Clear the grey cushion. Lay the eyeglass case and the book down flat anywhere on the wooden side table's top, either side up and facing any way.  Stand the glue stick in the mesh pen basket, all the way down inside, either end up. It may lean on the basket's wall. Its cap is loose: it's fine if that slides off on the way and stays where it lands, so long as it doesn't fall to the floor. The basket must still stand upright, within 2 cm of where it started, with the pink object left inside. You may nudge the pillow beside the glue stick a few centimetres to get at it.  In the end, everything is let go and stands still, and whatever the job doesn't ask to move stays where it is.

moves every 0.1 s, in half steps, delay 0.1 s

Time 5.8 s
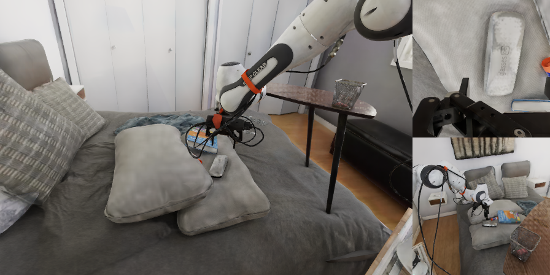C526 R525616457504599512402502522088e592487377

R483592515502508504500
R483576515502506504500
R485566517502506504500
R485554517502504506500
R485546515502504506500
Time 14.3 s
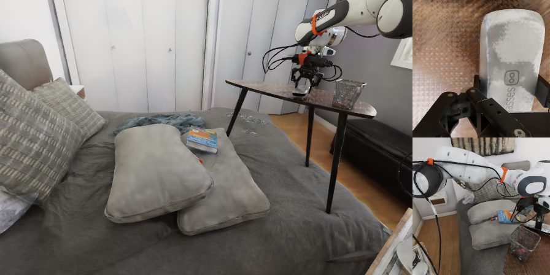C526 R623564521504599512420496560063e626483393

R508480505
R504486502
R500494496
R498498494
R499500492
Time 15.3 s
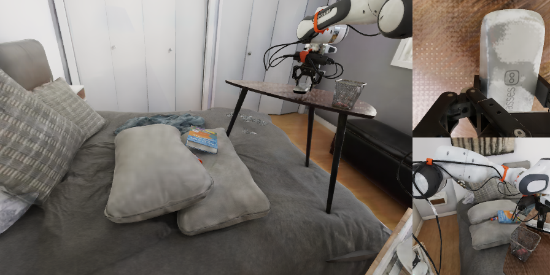C526 R624562522504599513420495560063e627483394

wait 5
R502504498
R500512498
R500516498
R500522498
R502526498
R502526500
R502528504
R500530506
R501530508
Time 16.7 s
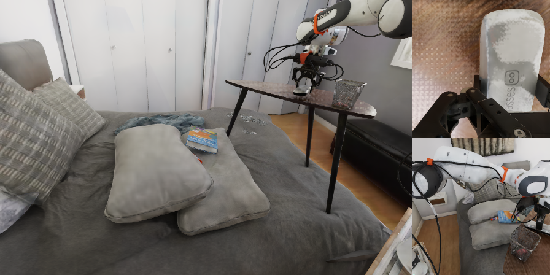C526 R624564520504599512420496560063e627483394

R501532510
R501532512
R501532512
R501532512
R501536510
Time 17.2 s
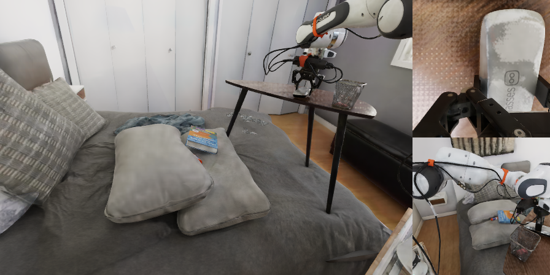C526 R624566520504599512420496560063e627483394

R501540510
R500500500500500500490
R500500500
hold
hold
R500500500500500500521
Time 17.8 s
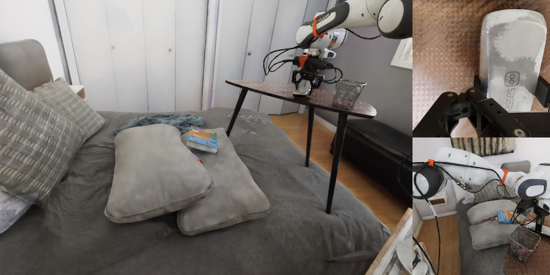C526 R624567520504599512420496560063e627483394

R500500500500500500521
R500500502500500500521
R500500500500500500514
hold
hold
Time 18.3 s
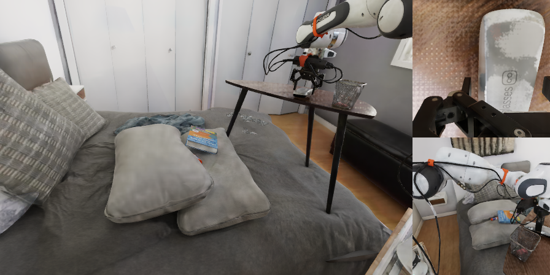C526 R624566520504599512420496560084e627483394

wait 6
R500478500
R500454500
R500418500
R500392500
R487370491
R477360484
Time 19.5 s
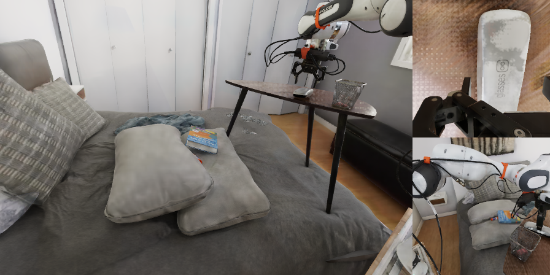C526 R623556520503599512420496560084e627481392

R456364471
R437370460
R448414470
R467456482
R488488495
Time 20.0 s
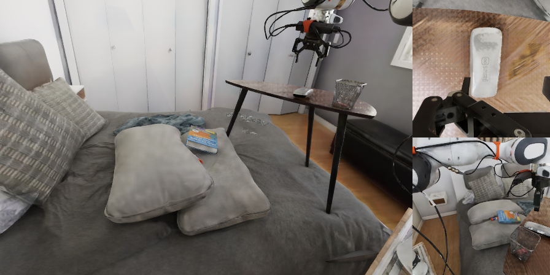C526 R615532514502599512419495559084e627477388

R500504502
R502506504
R500506506
R500506504
R498504504
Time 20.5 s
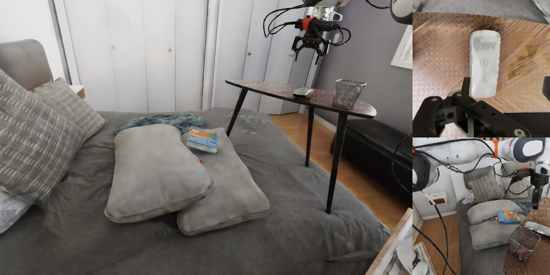C526 R615531513503599512420496560084e626476387

R498502504
R498500504
R498498504
R498498504
R498498504
R498498504
R498498504
R500498504
R500500504
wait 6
R488502495504492496486
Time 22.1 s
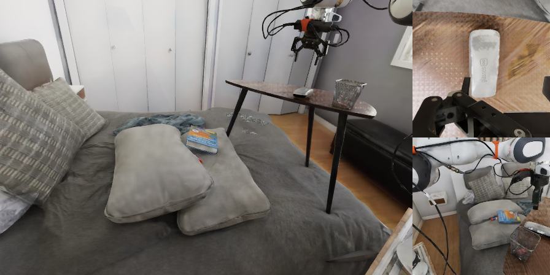C526 R615532514504599512420496560084e626476387

R475504492506486494486
R459510483509476487489
R448514472511468485500
R439514458511460483500
R436514448513454481500
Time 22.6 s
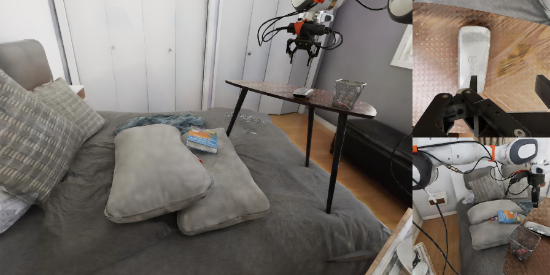C526 R608533516510598519415498552070e623475385

R436514442513450481500
R436518438513450481500
R435522434511448481500
R433526434511448481500
R433530434513448479500
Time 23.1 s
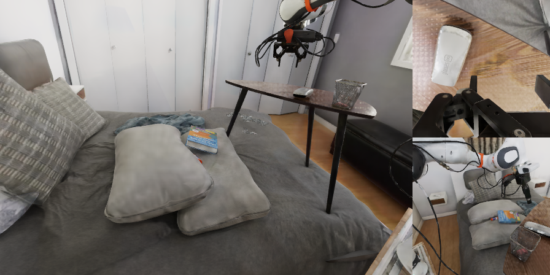C526 R593535513517592534404507528070e619469376

R433532434513448479500
R433536434513448479500
R435538434511448479500
R435540436511450479500
R436542438512450477500
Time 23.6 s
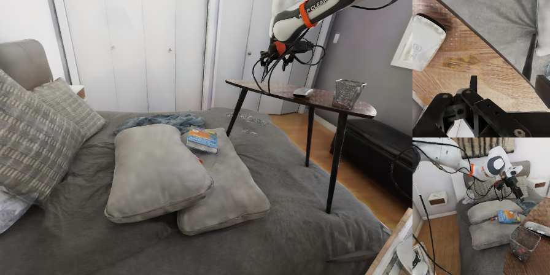C526 R578541508518585550402520501070e617466369

R434546438512450477500
R434550438512450477500
R434554438513454479500
R436558440513456481500
R459544451507468487500
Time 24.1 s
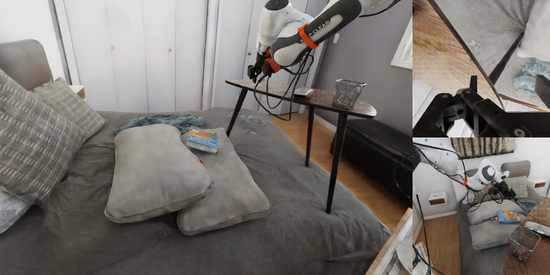C526 R563549502514576564411537475070e615465367

R461548457507468487500
R457552461509466485500
R461548465507472487500
R455560463507472487500
R449566463509470485500
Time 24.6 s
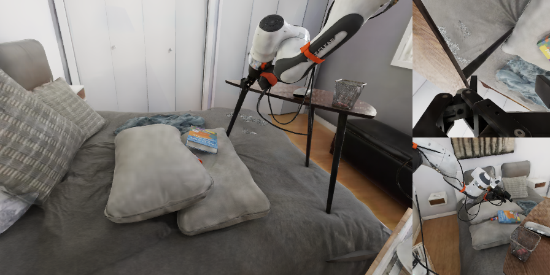C526 R554557497507570571421548461070e612466366

R453562465509472487500
R453570465507472487500
R451574465507470487500
R452572467507470487500
R450576469507470487500
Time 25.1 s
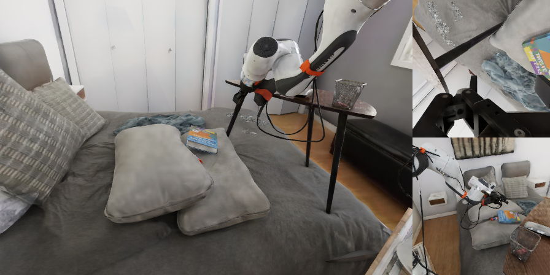C526 R544569492500564577435558451070e606470367

R446578474509470487500
R442580476509470487500
R459560483505480492500
R457562483505478492500
R453564481507476489500
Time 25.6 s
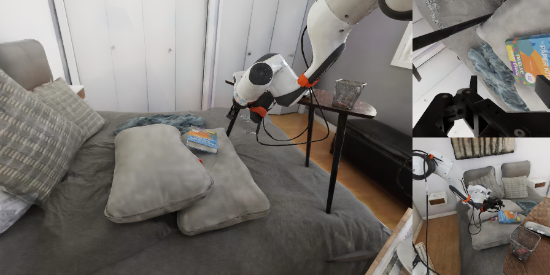C526 R535582488492559580449567446070e598476369

R448574477507472489500
R461558481503480492500
R457562481503478492500
R452566479505476490500
R446576478507472489500
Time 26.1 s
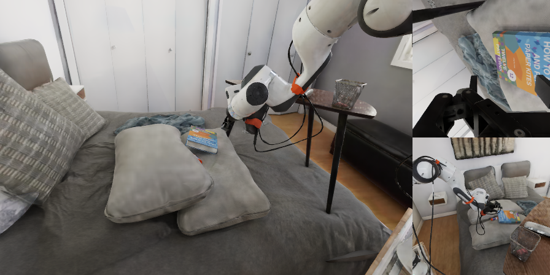C526 R527592486484555582463573443070e591483371

R461560481505480492500
R459564481505480492500
R455566481507478489500
R452570479507476489500
R463558483505482492500
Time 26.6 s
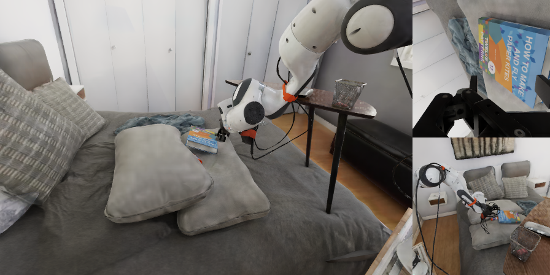C526 R519604483476552582477579443070e586490373

R467554484504484494500
R471546486504486494500
R475542488504486496500
R479538487502488496500
R483534489502490496500
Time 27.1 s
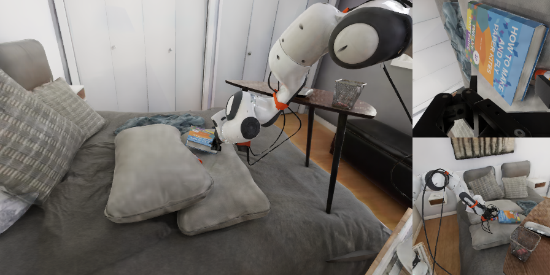C526 R512612481470549582488583445070e582497374

R487528489500492496500
R489524491500494498500
R491522491500494498500
R491522491500494498500
R493522488498494498500
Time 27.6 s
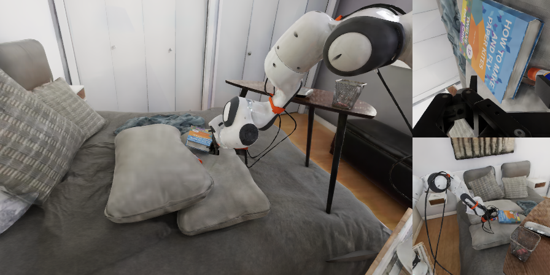C526 R509616480467548581492584447070e580500375

R497518490
R499514492
R504510494
R504508494
R506508494
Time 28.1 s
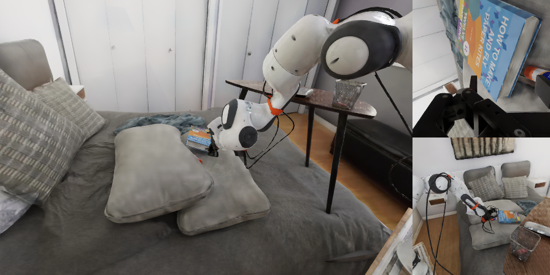C526 R508618479466548581494585447070e580502375

R505508492
R506508494
R506504496
R506502496
R504500496
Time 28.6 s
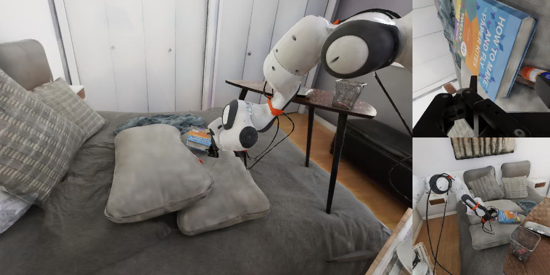C526 R508619479466549580494584446070e580502376

R502498494
R502498494
R504498496
R504498496
R504498498
R504496498
R502496498
R502494498
R502494498
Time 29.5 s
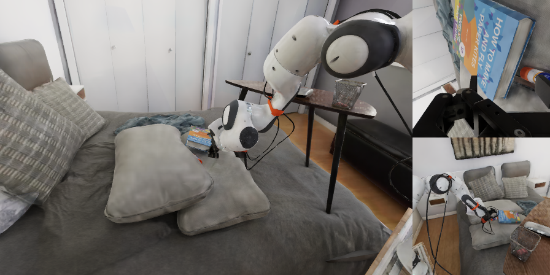C526 R508620479466549580494584446070e580502376

R502496498
hold
hold
hold
hold
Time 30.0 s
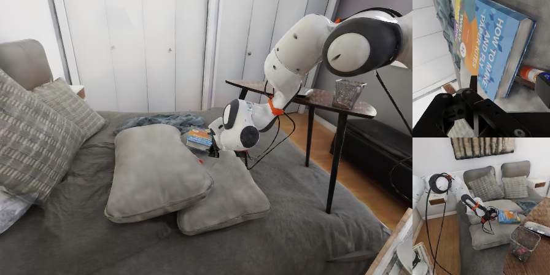C526 R509619478466549580494584446070e581501376

hold
R495514508500496500500
R489528517500494502500
R486548527500492504500
R481566539498492506500
R476574552499492508500
R472576558499494508500
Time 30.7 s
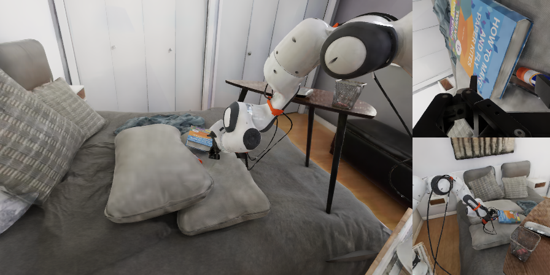C526 R508623480462549578497584445070e581504379

R468564556498496506500
R466554552
R467542542
R470532534
R476526532
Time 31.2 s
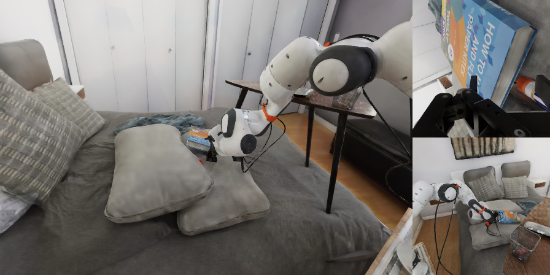C526 R505630487459548577495584445070e581515385

R480522533
R482522535
R484522535
R486522531
R486522529
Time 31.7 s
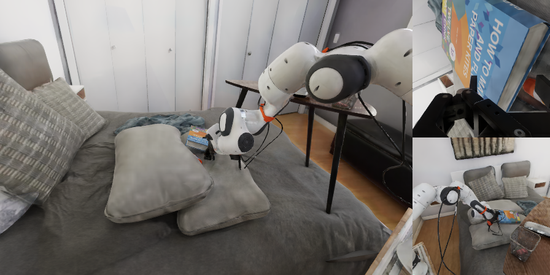C526 R503630491458548577495583445070e582519386

R486522529
R486522527
R488522523
R489522517
R491522513500500500460
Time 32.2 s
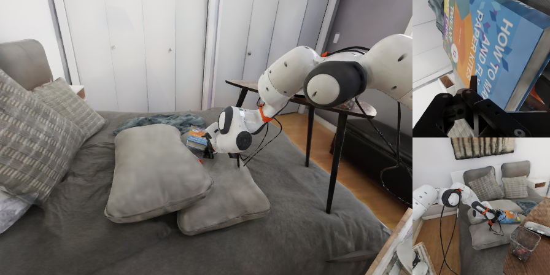C526 R502630494458548577495584445070e582522388

R493522511500500500460
R495520510500500500460
R495514514500502500460
R493508517500502500460
R493504513500500500460
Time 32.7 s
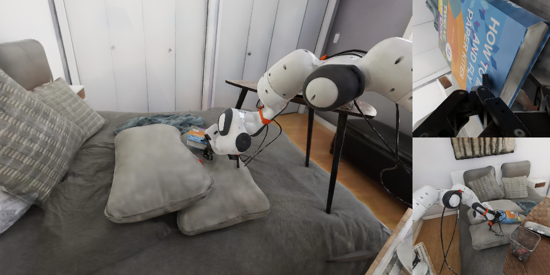C526 R502633494458548577495583445045e582524388

R492504507500500500460
R494504502500500500460
R496502498
R496502498
R496502498
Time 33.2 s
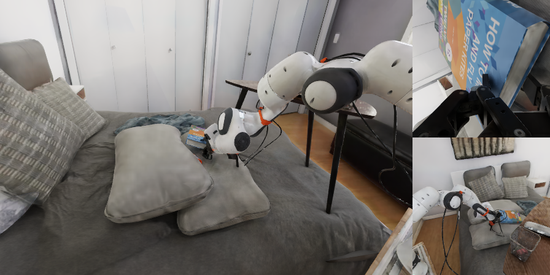C526 R502633495459548577495583445045e583526389

R496502498
R496502498
R496502498
R496502498
R496502498
R496502498
R496502498
R496502498
R496502498
R498488494506496496490
R497476492514494493490
R499456488523488486490
R501436484533484482490
R505410480543482477490
R506384478548482475490
R510348477551486482460
R514326473547492491460
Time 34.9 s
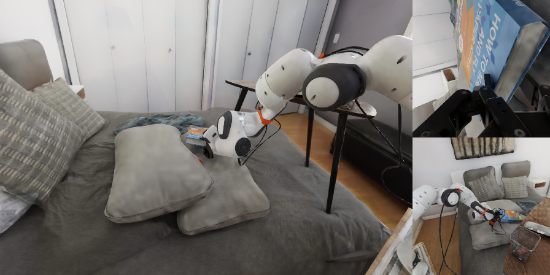C526 R501627495457539582508592461039e580521385

R518356471534496496462
R522350470532500502465
R524338472535504508466e501388432
R524318476539506513466e503388428
R525346478531506512490
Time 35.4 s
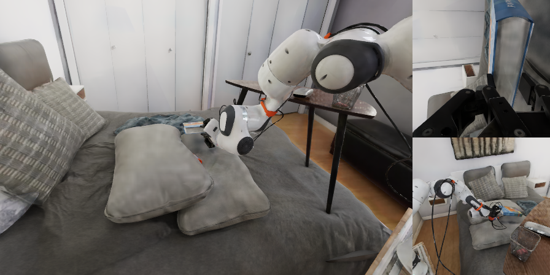C526 R501608494457523587510597480035e579509378

R527338478531508516490
R529372480523506514490
R529398484517504511490
R527422484513504509490
R523434486511502507490
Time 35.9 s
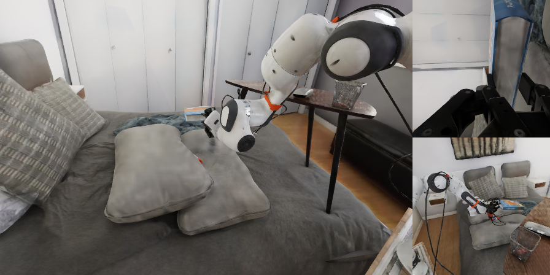C526 R502594493458511590506599490035e578501372

R519436487511502507490
R517436487511502507490
R515442487509502507490
R517460487504502506490
R521484491
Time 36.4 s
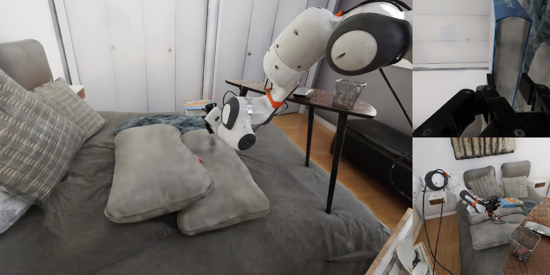C526 R502587492458505591503600496035e579498371

R522504494
R516514499
R506514502
R496508502
R492502505
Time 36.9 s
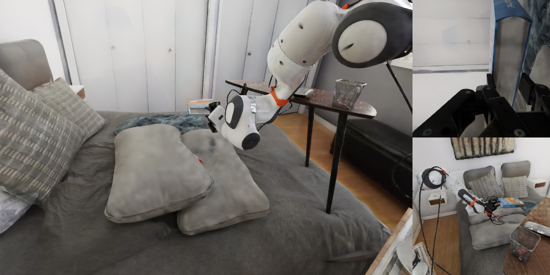C526 R505586491459506591502600495035e580495369

R490500505
R490502505
R490502505
R492514503498500500490
R494526498494502502490
R498544496492504505490
R500558496488506505490
R502570496486506507490
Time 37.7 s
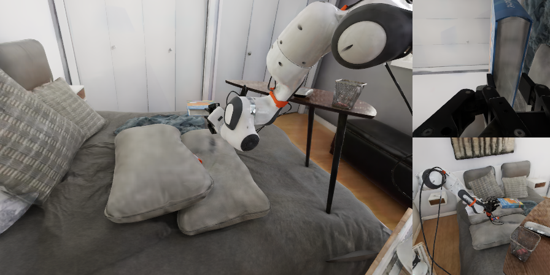C526 R505588490460507591501600493035e579496369

R502576496486508507490
R504580498484508507490
R504580498484508507490
R504580502483508511490
R506580502483508513490
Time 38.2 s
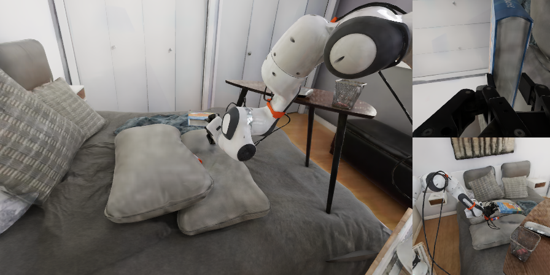C526 R506600487463512592496599486035e577501371

R504560506487506511490
R505554508489506511490
R503550510489506513490
R501538508493504511490
R503540508493504511490
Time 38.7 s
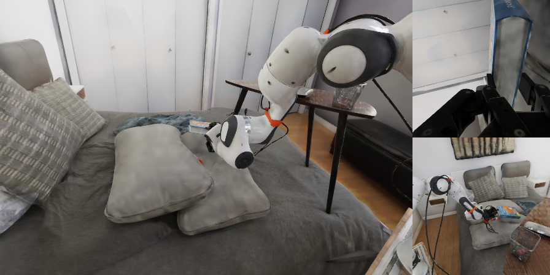C526 R507610486465516592488597479035e576506373

R503538510493504511490
R503538510493504513490
R503530510495504508490
R503528510497504508490
R503526508497504508490
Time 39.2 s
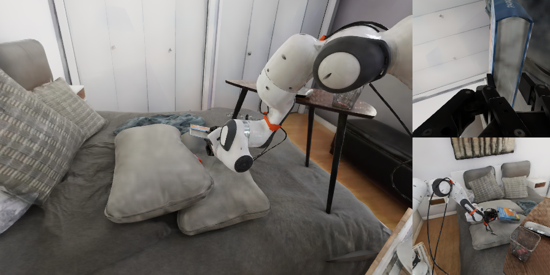C526 R507614486466517592482595476035e576509374

R503526508497504510490
R505530508497504510490
R505528508497504510490
R505522508496502506490
R503518508
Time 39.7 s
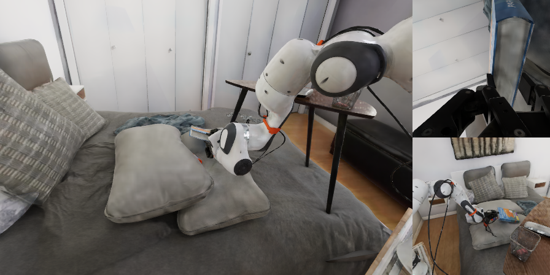C526 R507617487466517593476594475035e576511375

R501512508
R500510506
R500512504
R502512504
R502514502
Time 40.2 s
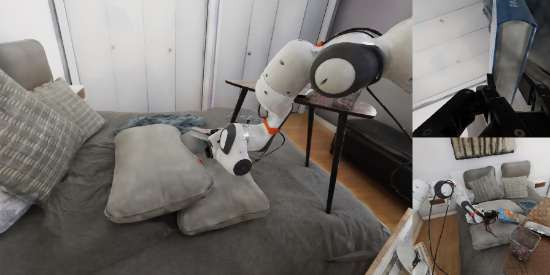C526 R507618487467516593475593475035e576512376

R502514500
R502512498
R502512496
R502510496
R502510498
R502510498
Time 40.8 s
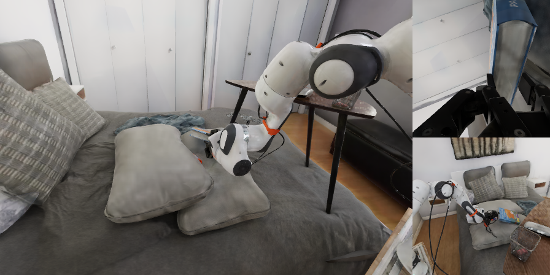C526 R507618488466516593474593475035e576513376

R502508498
R502506498
R502504500
hold
hold
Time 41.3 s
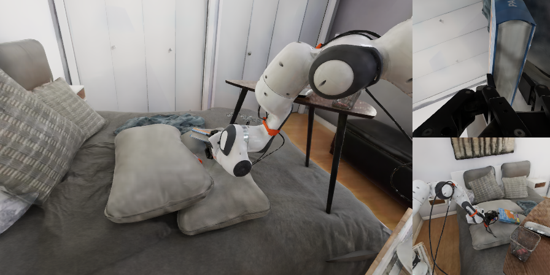C526 R508619488466516593475593474035e576513377

hold
hold
hold
hold
hold
R498502500498500498514
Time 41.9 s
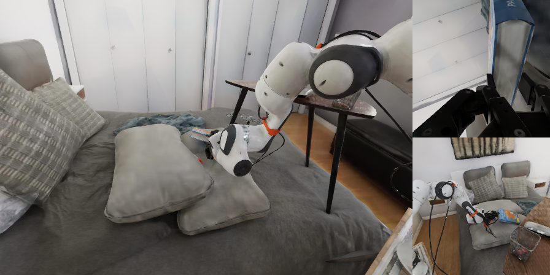C526 R508619488466517593475593474034e576513377

R496506500494500498514
R494512502490498497514
R492510505490498497507
R488510505490496495500
R486510505487496493500
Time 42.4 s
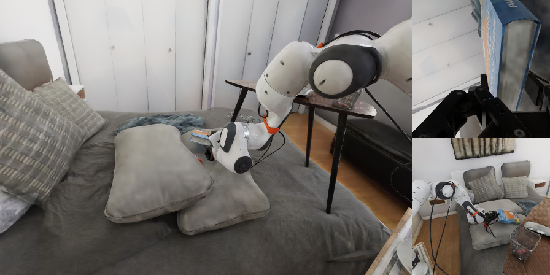C526 R508622488466524591476591467049e577513378

R484512505487494491500
R482514505487494489500
R482514505487494489500
R482516505487496489500
R482518505487496491500
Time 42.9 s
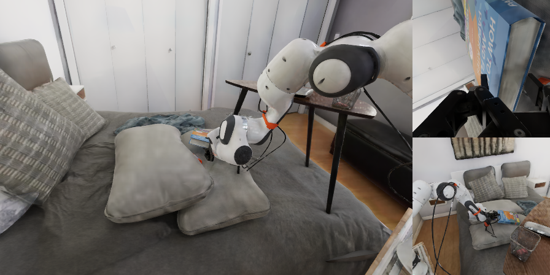C526 R506626488465536586482588456048e579513381

R482520505487498491500
R484520505489498491500
R484518503489498493500
R484514503493500492500
R484514503494500494500
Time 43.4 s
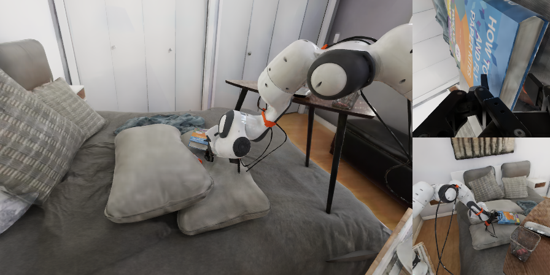C526 R505630488466547581488584447048e580516384

R484516503496500494500
R486518501496500494500
R488516501498500496519
R490512501500500496519
R492510499500500498516
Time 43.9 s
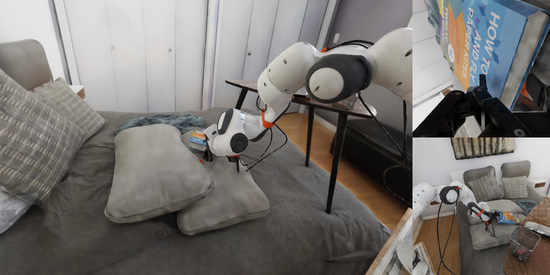C526 R504631489467550580490582444056e581518385

R494510496500500498506
R494510494
R496508494
R496506496
R496502498
